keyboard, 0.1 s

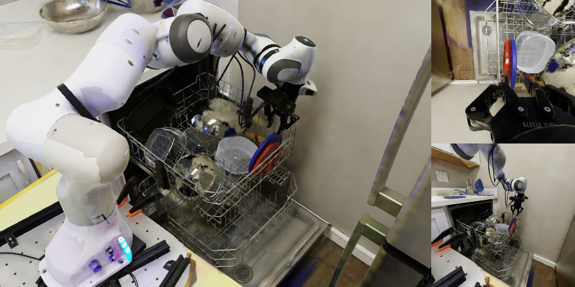R 210 876 1018, -16 99 -1, -73 -11 68, 40. Camera 711, 0 68 73, 100 1 0

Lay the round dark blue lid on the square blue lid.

> x1
